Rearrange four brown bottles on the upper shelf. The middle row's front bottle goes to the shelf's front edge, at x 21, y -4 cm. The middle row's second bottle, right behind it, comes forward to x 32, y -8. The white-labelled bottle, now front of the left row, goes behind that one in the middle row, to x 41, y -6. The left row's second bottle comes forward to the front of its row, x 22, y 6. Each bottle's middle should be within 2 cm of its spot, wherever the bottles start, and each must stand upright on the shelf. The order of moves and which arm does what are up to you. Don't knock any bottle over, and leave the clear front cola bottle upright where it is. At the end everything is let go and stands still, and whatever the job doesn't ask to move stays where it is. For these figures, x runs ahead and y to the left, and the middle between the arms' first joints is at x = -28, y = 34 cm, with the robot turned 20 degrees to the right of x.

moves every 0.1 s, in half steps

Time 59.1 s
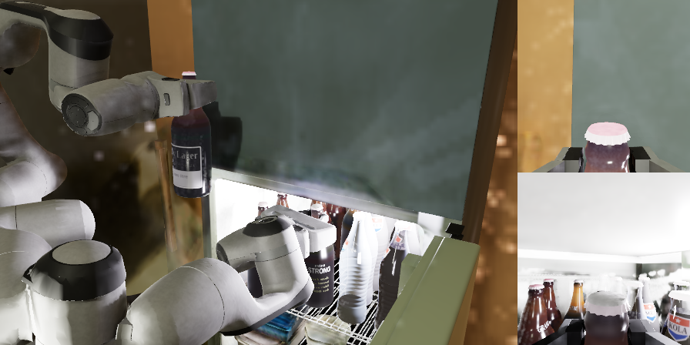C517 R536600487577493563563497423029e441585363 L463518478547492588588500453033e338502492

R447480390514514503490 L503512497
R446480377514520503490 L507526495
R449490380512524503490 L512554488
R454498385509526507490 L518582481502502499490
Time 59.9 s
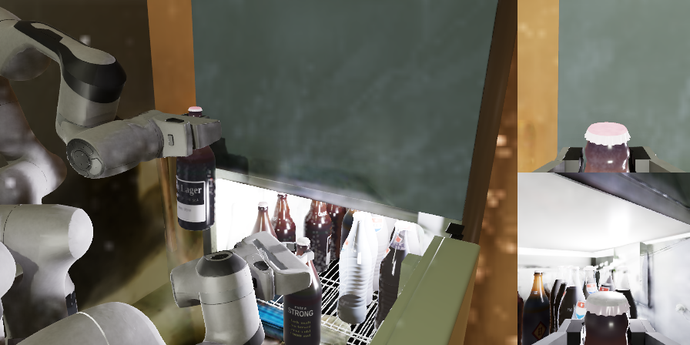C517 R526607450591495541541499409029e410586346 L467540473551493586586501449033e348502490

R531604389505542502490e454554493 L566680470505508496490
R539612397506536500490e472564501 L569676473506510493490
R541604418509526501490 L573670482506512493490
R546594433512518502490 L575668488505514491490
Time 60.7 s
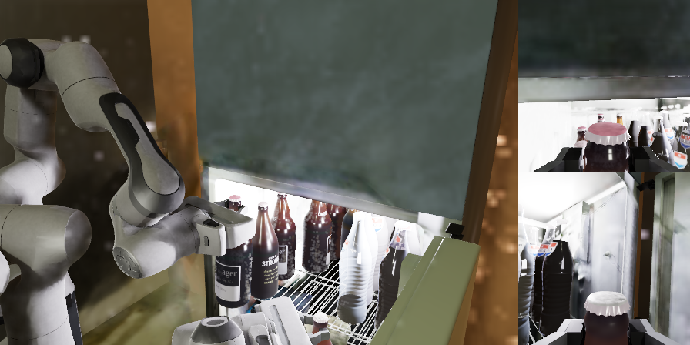C517 R533634425598498518518495402029e404594346 L488587471564493576576503436034e385510487

R516504517513498499490 L622586527498512494490
R513500521513498499490e516522506 L628566531498510494490
R511500521511498500490e516518506 L630546534498506494490
R512500519511498500490 L627534533499504492490
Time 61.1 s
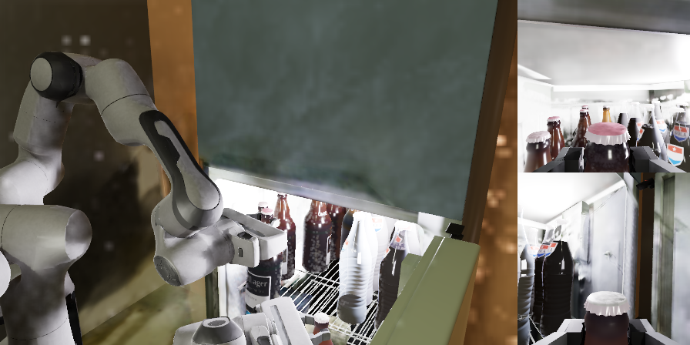C517 R534634426598497519519497402029e405595346 L508598479569494572572502431034e400519490

R511500515509498501490 L628530531500502494490
R510500509506500500490 L631532527
R507498501 L620534521
R504498498 L608536515
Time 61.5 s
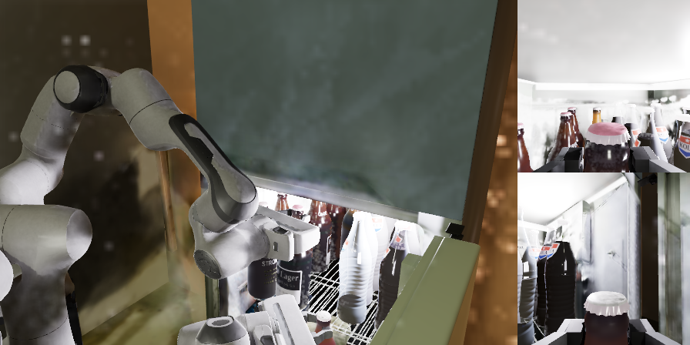C517 R535635428598497519519500402029e406597347 L525598486569494572572500431034e407525493

R500496496 L584536508
R498496496 L565534501503500497490
R497496497 L540532492
R495496498 L522528484
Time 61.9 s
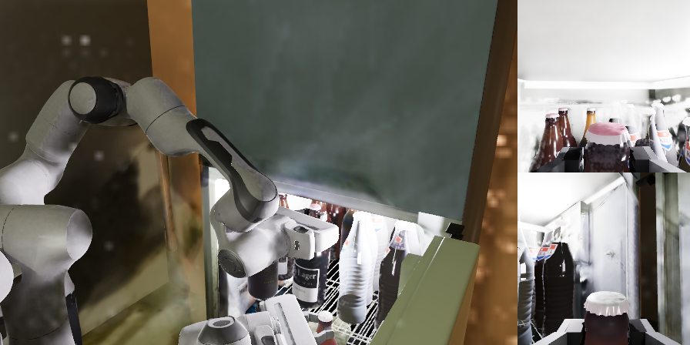C517 R536634428598496519519500402029e406597347 L536600490568493573573500432034e413532494

R495498498 L511528480
R495500498 L504526479
R493500499 L501524478
R493500499 L501524478
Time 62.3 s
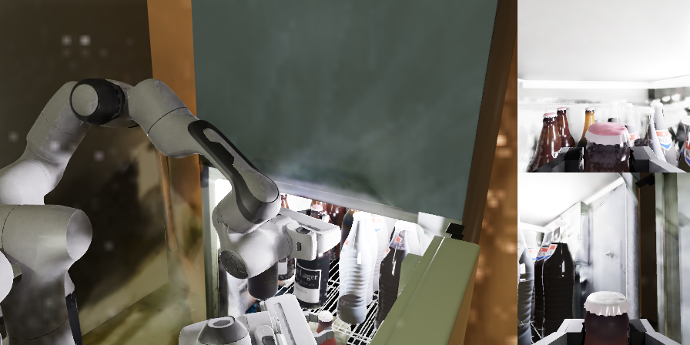C517 R536634428598496519519500402029e406597347 L537600490569493572573501431034e414533494

R494500500 L500524480
R494500500 L500518485
R494500502 L500508494
R494498502
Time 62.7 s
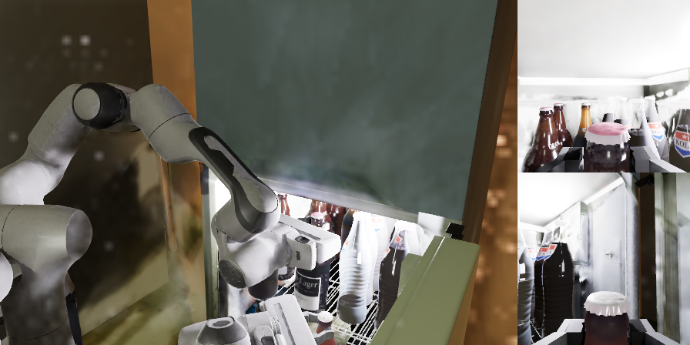C517 R536634427598496519519500402029e406597347 L537604487569493572572501430034e416535493

R496498502 L500494504
R496500502 L500492506
L498494505
L496496502
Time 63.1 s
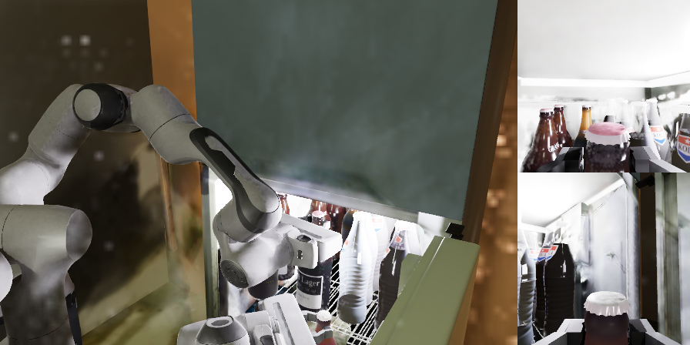C517 R535634428598496519519501402029e406597347 L537603488569491572572500431034e416535493

L496498500
L495498498
L495500498
L500510504
L507520510
L507528512
L506538508
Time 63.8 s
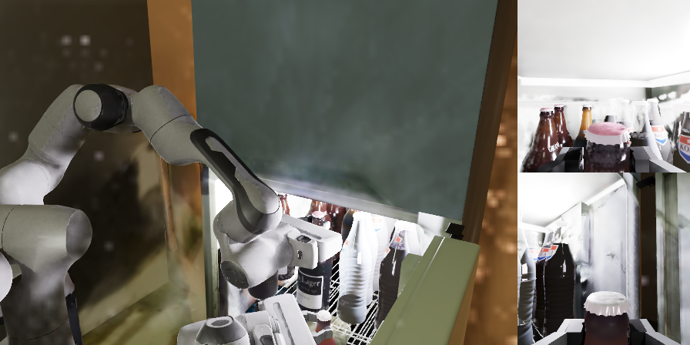C517 R535634428598496519519500402029e406597347 L538604489569491572572500431034e416535493

L505546507499502503490
L505548502498502505490
L504542500498500505540
L504542500498500505540
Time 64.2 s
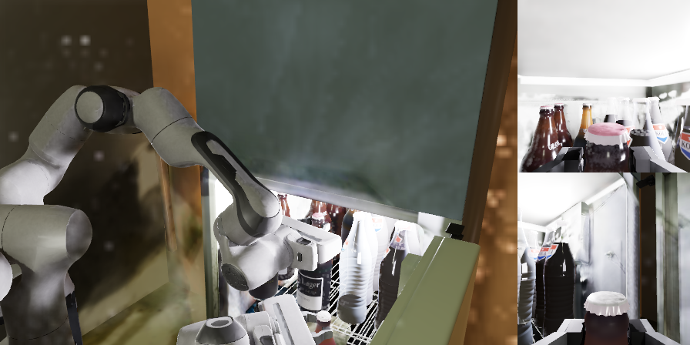C517 R535634427598496519519500402029e406597346 L538604489569489572572500431045e417536493

L504542500496500506540
L498558501496500510522
L492570501495500513500
L490576502495500515500
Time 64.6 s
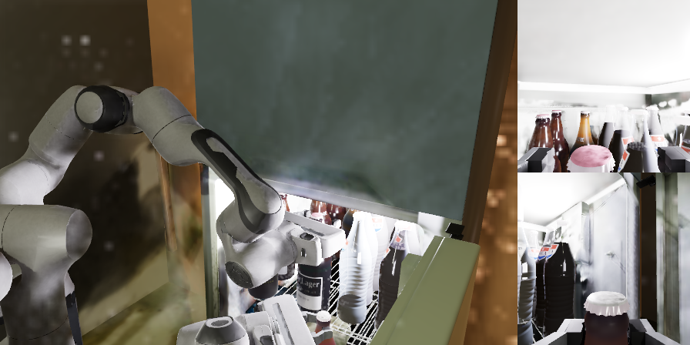C517 R535634428598496519519499402029e406597346 L539602489569488572572498431077e417536493

L490574502495500513500
L491560504496500510500
L486536497496496506500
L481510491494494502500
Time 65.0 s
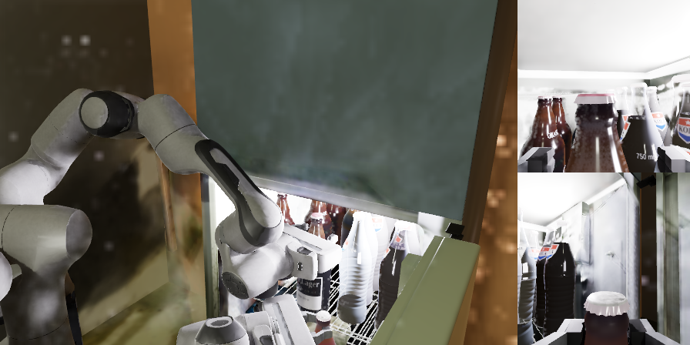C517 R535634428598496519519500402029e406597346 L538611489570492571572502430077e419539492

L470484480496490500500
L458468472498486496500
L443460468500480496500
L433454470501478497500
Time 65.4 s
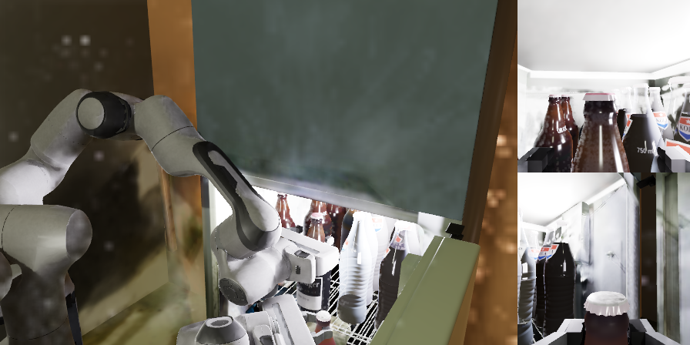C517 R535634428598496519519500402029e406597346 L534611485565491576576501435077e418539490

L422460481500474500500
L414466493500470500500
L410472512500464500500
L407476526500460500500
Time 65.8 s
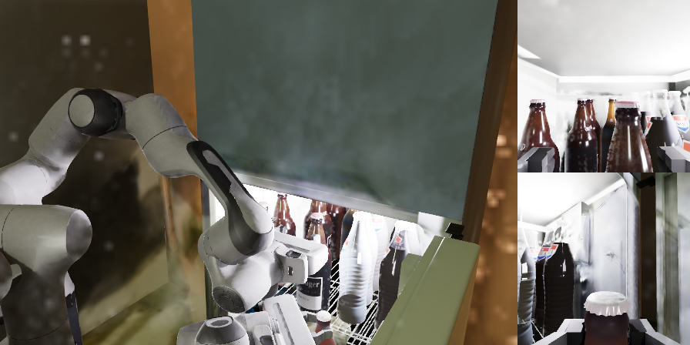C517 R535634427598496519519500402029e406597346 L523609484551491585586501448077e417538487

L410478544500456500500
L411478557498454501500
L424478562497458499500
L433476563497462497500
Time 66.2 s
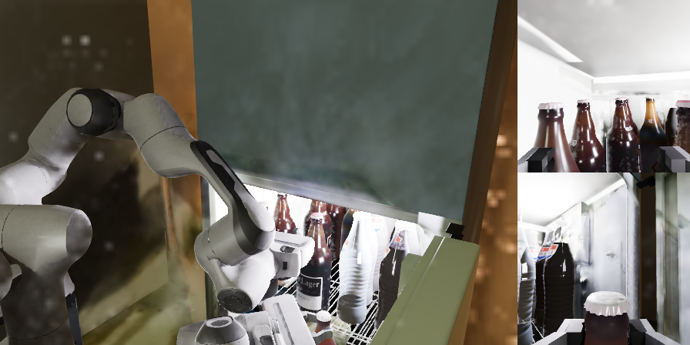C517 R535634427598496519519500402029e406597346 L512609491531491595595503469077e416537486

L450478556498470496500
L462478549498476496500
L475480532498486494500
L481480517496492495500
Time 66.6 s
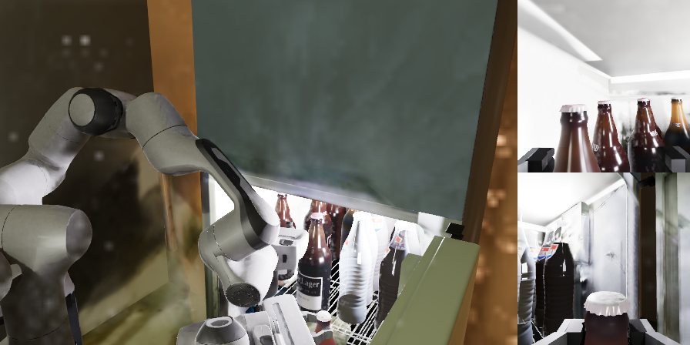C517 R535634427598496519519500402029e406597346 L508608497521490597598503479077e417537487

L484480509496494495500
L486480504496496495500
L486480504496496495500
L486480504496496495500
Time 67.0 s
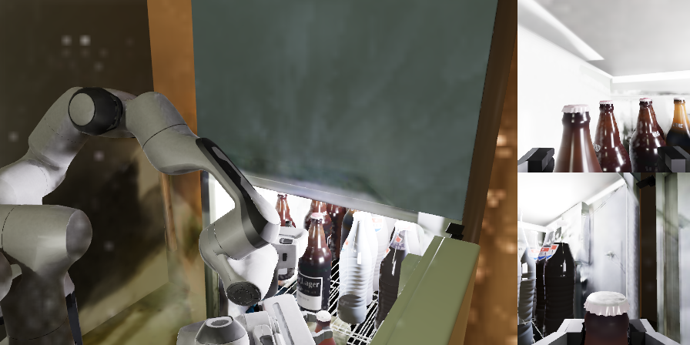C517 R535634428598496519519500402029e406597346 L507608498520491598598502480077e416537487

L488482503
L490486502
L492494501
L494502500
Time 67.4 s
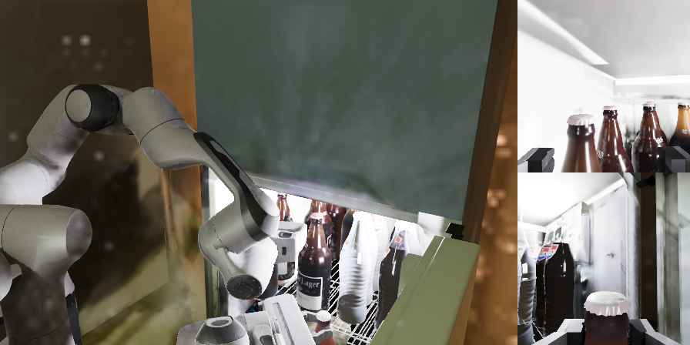C517 R535634428598496519519500402029e406597346 L506605498519492598598500481077e415535488

L496506502
L498506501
hold
hold
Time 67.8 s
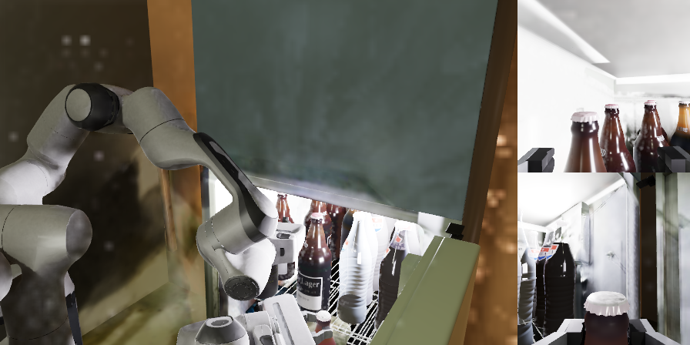C517 R535634428598496519519500402029e406597346 L505606498519492598598500481077e415535488

L504500498
L504500498
L504500498
L504500500
L504500500
L504500500
L504500500
L504500500
L504500500
L504500498
L504500498
L497500499502498499500
L491500499502494499500
L487500505502492499500
L486502513500490500500
L491504521498490501500
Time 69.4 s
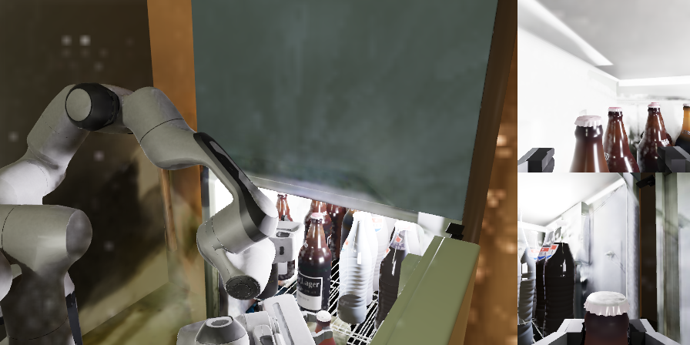C517 R535634428598496519519500402029e406597346 L505605499517490598599500483077e415535488

L495506528498488501500
L496504541498490501500
L492504549498492501500
L490504548498494501500
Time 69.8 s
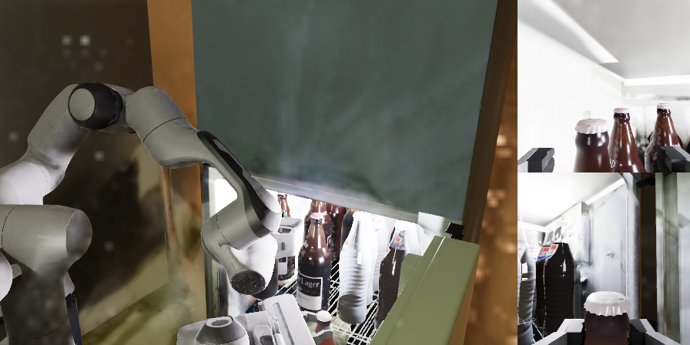C517 R535634428598496519519500402029e406597346 L504605505513490599599500487077e415535490

L487506542
L488506527
L488504514
L487502505
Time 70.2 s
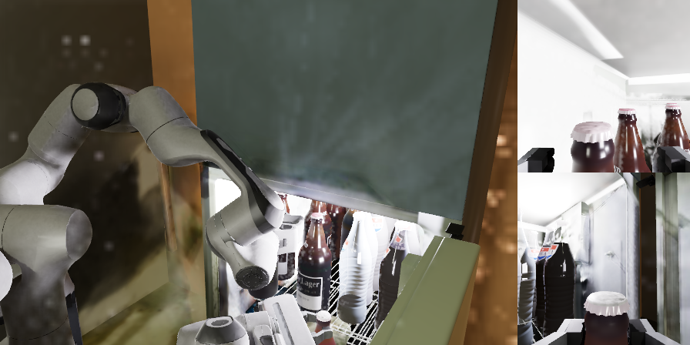C517 R535634428598496519519500402029e406597346 L504605509511490599599500489077e416535492

L487502501
L487502501
L487502501
L488500503
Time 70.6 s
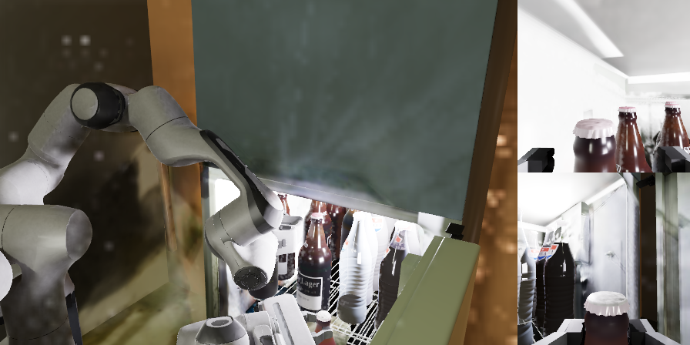C517 R535634428598496519519500402029e406597346 L504606509512491599599500488077e415534492

L490498502
L494496500
L497496499
hold
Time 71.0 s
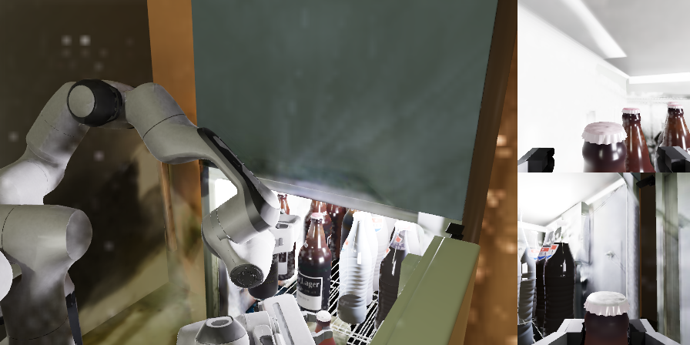C517 R535634428598496519519500402029e406597346 L503605509512491599599500488077e414533492

hold
L502504499
L502504499
L502504499
L502504499
L502504499
L502504499
L502504499
L502504499
L502504499
L502504499
L502504499
L502504499
L502504499
hold
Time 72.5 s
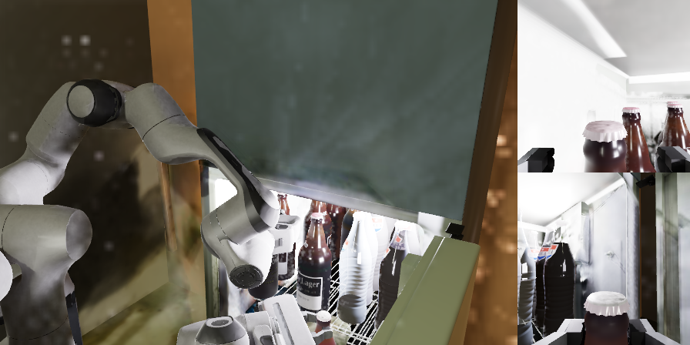C517 R535634428598496519519500402029e406597346 L502606509512491599599501488077e414533491

hold
hold
L504498498
L504498498
L504498498500500500460
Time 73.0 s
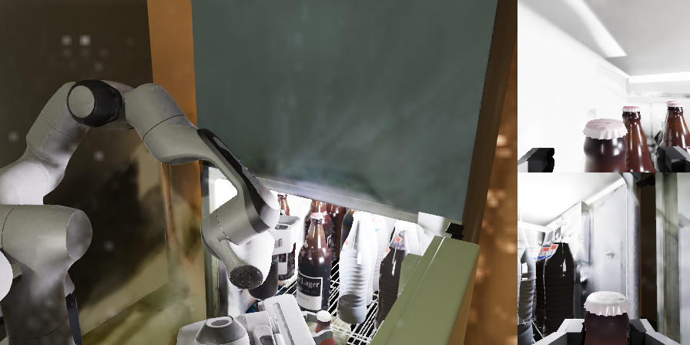C517 R535634428598496519519500402029e406597346 L502606509512491599599501488077e414533491

L504498500500500500460
L503498501500500500460
L502498499500500500461
L502500499500500500472
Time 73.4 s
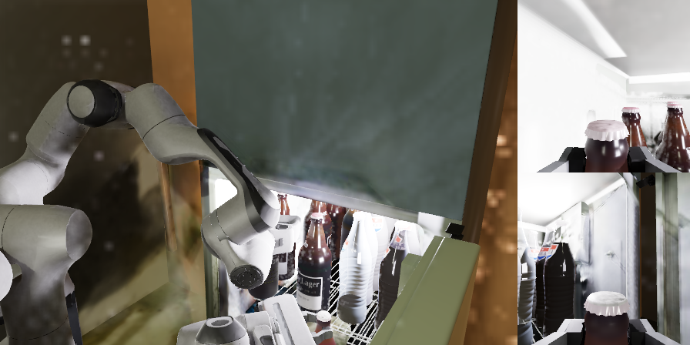C517 R535634428598496519519500402029e406597346 L503606509512491599599500488029e414533491

L502500499500500500472
L502500499500500500472
L502476499
L502454499
L502454499
L502454499
L502454499
L500454500
L500454500
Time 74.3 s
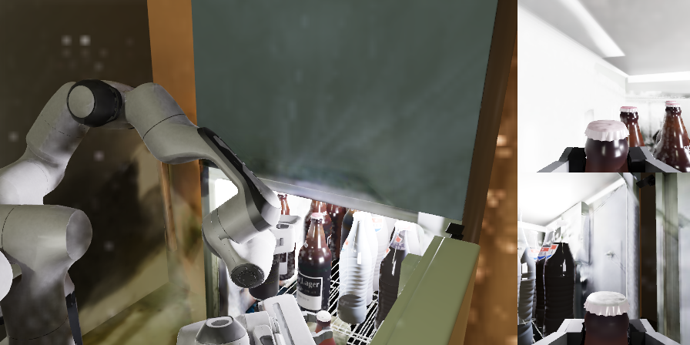C517 R535634428598496519519500402029e406597346 L503606509513493599599500487029e414532491

L496454502
L494458502
L494466502
L493480503
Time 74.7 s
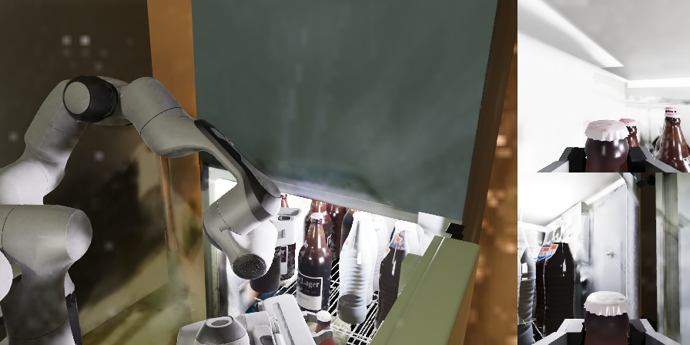C517 R535634428598496519519500402029e406597346 L504600509512493599599500488029e412530491

L491494504
L490506502
L493510503
L494508502
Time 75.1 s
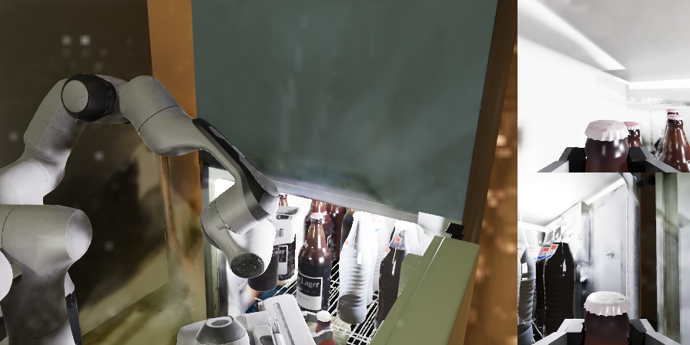C517 R535634428598496519519500402029e406597346 L503600509512492599599501488029e412530491

hold
hold
L504498500
L504498500
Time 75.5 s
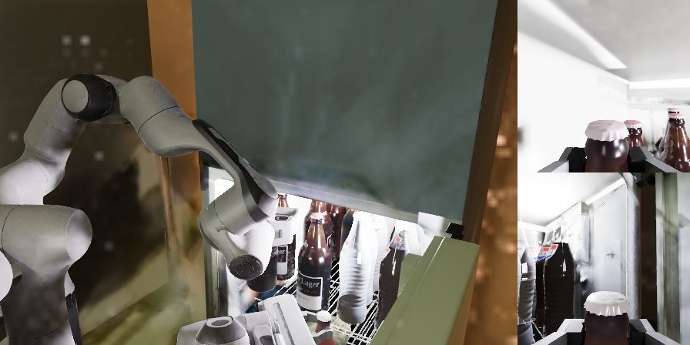C517 R535634428598496519519500402029e406597346 L502600509512491599599501488029e412530492

L504498500
L506498489500504500490
L507500480500510500490
L507500460500518500490
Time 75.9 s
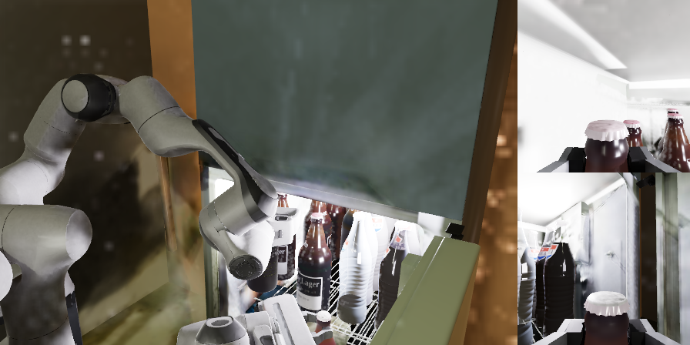C517 R535634428598496519519500402029e406597346 L502600508513492599599500487029e411529491

L507500445500526500490
L504500427502536499490
L497500416502542499490
L485498409503548501490
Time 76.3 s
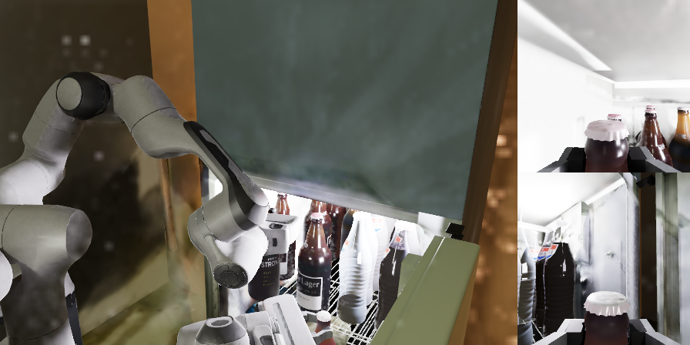C517 R535634428598496519519500402029e406597346 L503601498526492596597500474029e410528489

L476496406503550501490
L458490405503550501490
L445484406502550499490
L435466412502546499490
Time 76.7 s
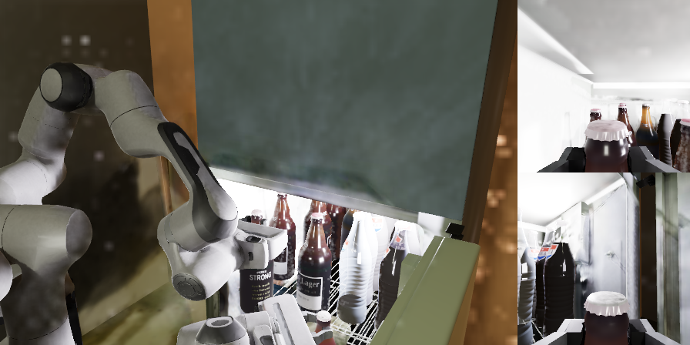C517 R535634428598496519519500402029e406597346 L498601483546492588589500454029e403523486

L428448417502540499490
L424408428502528499490
L423374435502518499490
L423340452500506500490
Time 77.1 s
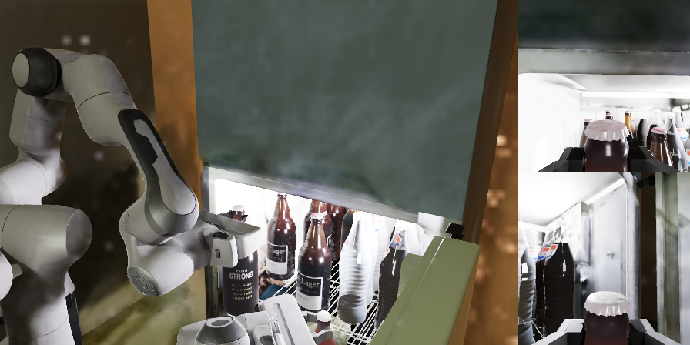C517 R535634428598496519519500402029e406597346 L489593473557491582582499443029e394515485

L424318463499496503490
R495488509500496500490 L427304481500492504490
R487478516500492500490 L430300493498492505490
R472452536502484499490 L437302509498492505490
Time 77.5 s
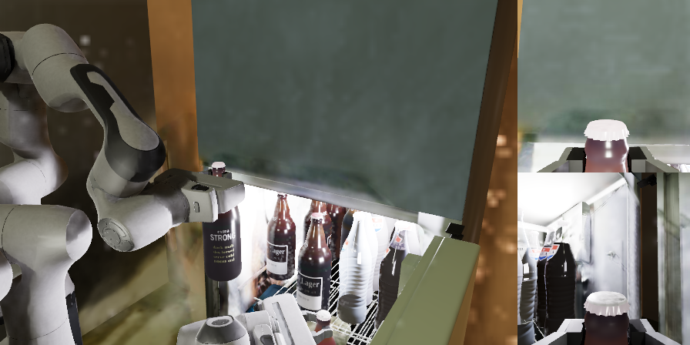C517 R535634428598497520520500402029e406596346 L478563468552490585585499447029e371505486

R457430553502478499490 L441306520497494503490
R437404581502466499490 L446316531498494505490
R421388601502458499490e482470493 L451324538498496505490
R413386623500448500490e498476496 L459350541498498505490
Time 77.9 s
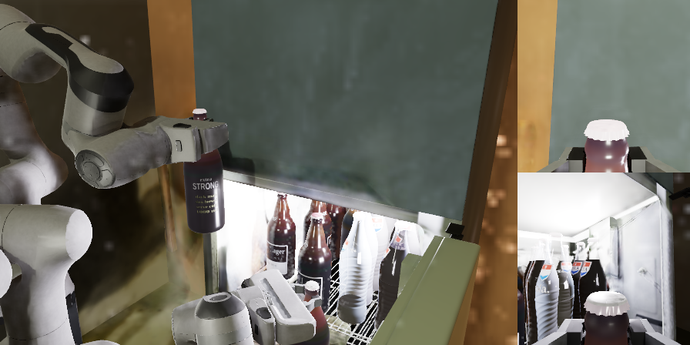C517 R528622441593497537538501407029e407592346 L468535472547490588588499453029e351502490

R413390634500444500490 L467370540498500505490
R428396632503444497490 L478406531
R444402630505446496490 L488434523498502505490
R466410610508452494490e567528524 L500464511498504505490
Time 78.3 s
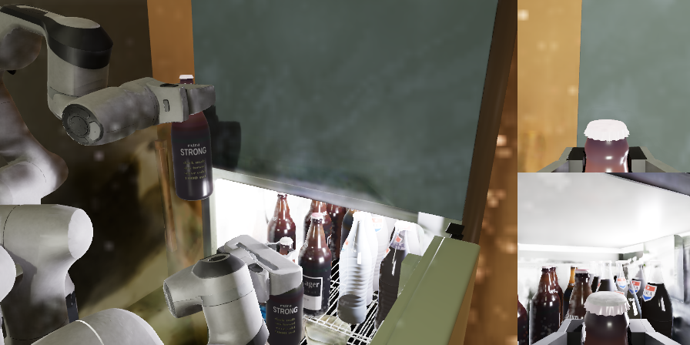C517 R516607462577497564564500423029e412589347 L461520478544489589590498456029e339502492

R480414591511460495490e566542528 L512484502498506505490
R493438577511464500490 L520492496498506505490
R500456567509468501490 L524494494496508506490
R503478575508464503490 L524492494496508506490
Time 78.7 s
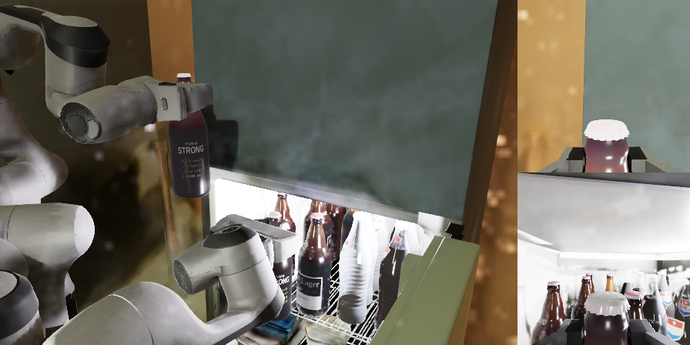C517 R510599477561498579579498439029e423587351 L461520478544489589590499456029e338502492

R503488585505462507490 L524488494496508506490
R506494597506460508490 L520486496497506503490
R510494606507460510490e610556581 L514484496
R515494607510464513490 L509484496
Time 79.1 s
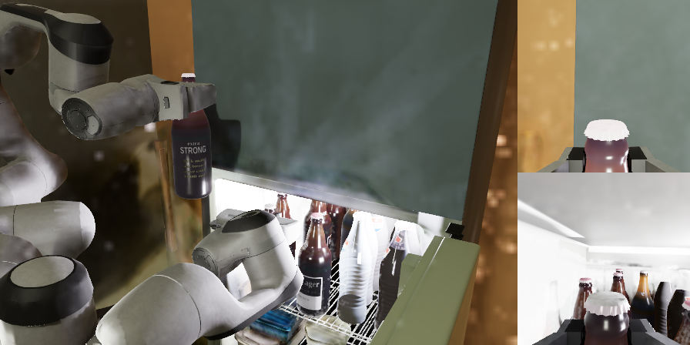C517 R507600492543503590590498457029e437587360 L463519478547491588588500453029e338502493

R518496603510468513490 L505488496
R521504585510478513490 L503494497
R521510565509484516490
R522512541509492516490 L502504499
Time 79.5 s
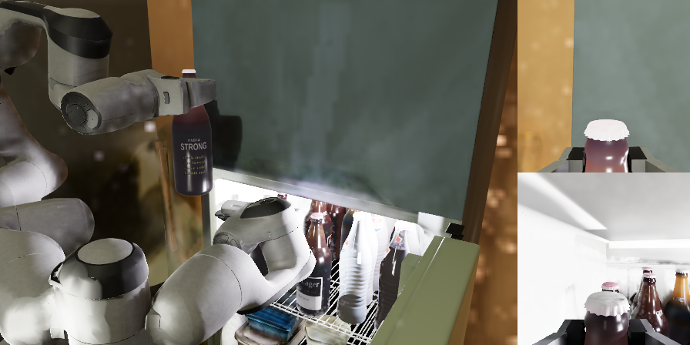C517 R506601508530506595595501470029e450587371 L463518478547492588588500453029e338502492

R520512522509496516490 L502506499
R520512502510498513490 L502506499
R519510490509500511490 L502506499
R520508485509502511490 L502506499
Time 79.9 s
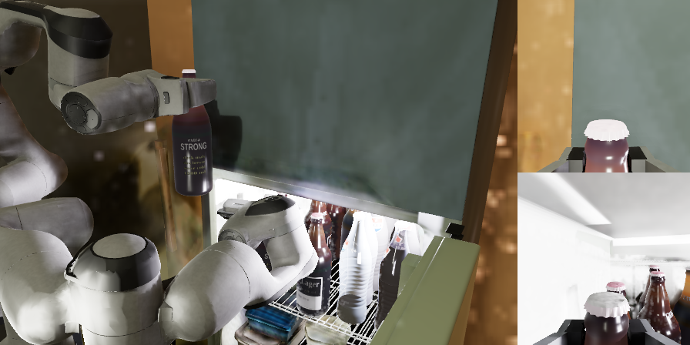C517 R506602511528507596596502472029e453587374 L463518478547492588588500453029e338502492

R519506488511502511490 L502506499
R517506489511502511490 L502506499
R517504489511502511490 L502506499
R515504489510502509490 L502504499
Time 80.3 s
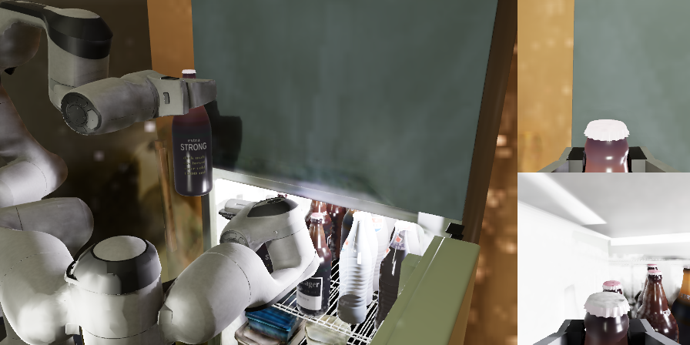C517 R508602510528507596596505472029e453588374 L463518478547492588588500453029e338502492

R510504493509502507490
R503502497508502503490
hold
R494498500
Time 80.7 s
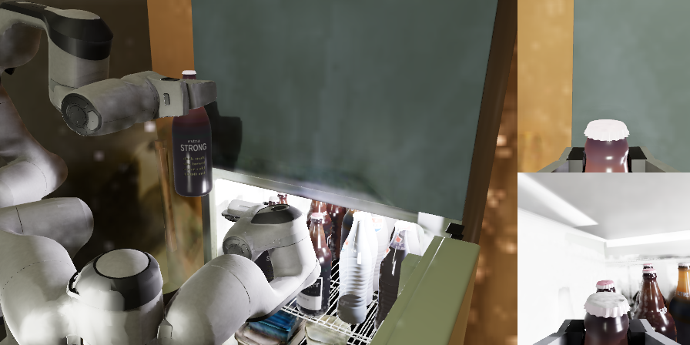C517 R509603510529504596595509471029e452593375 L463518478547492588588500453029e338502492

R496496500
R495496498
R497496497
R495496498
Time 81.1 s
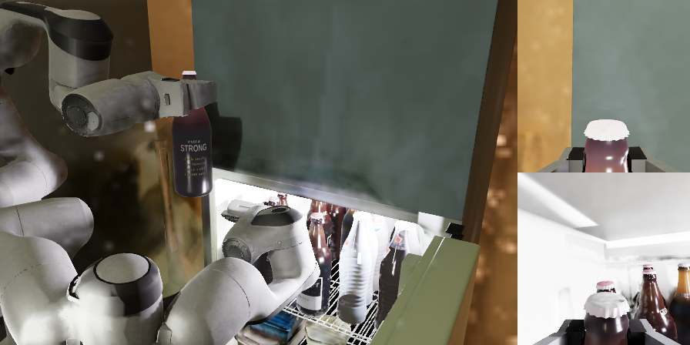C517 R509603510529503596595509471029e452594375 L463519478547492588588501453029e338502492

R496498500
R494498500
R494498500
R496498502
hold
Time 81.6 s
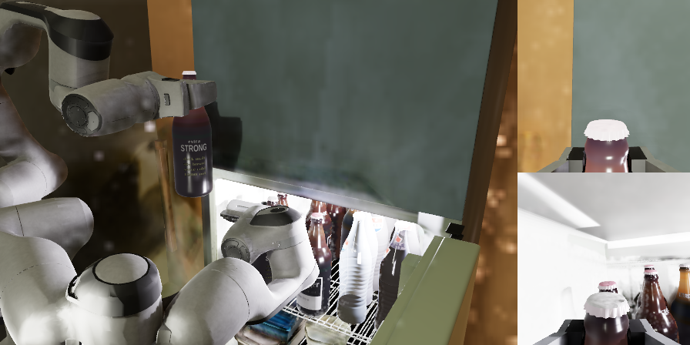C517 R508603510529503596595509471029e452594374 L463519478547492588588500453029e338502492

hold
hold
hold
R505508502
R508518508
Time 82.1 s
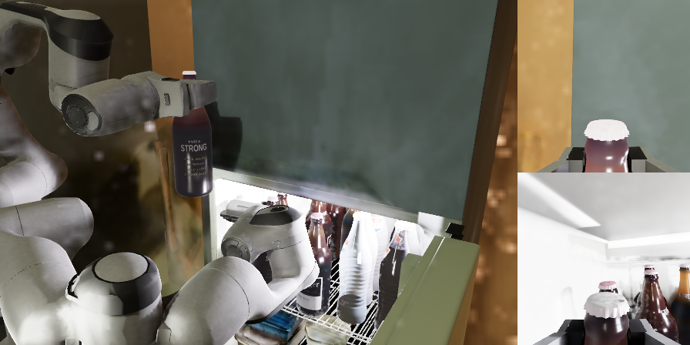C517 R508603510528503596595508471029e452594374 L463519478547491588588500453029e338502492

R508528508496500502490
R508538508
R506548508494500502490
R508552508493500503490
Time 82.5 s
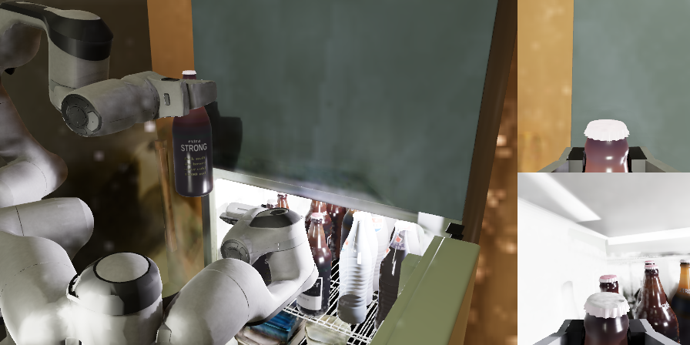C517 R508605510528505596595509471029e452594374 L464518478547491588588500453029e338502492

R508542508494500502540
R510536509496500500540
R510536509496500500540
R508550508493500503526
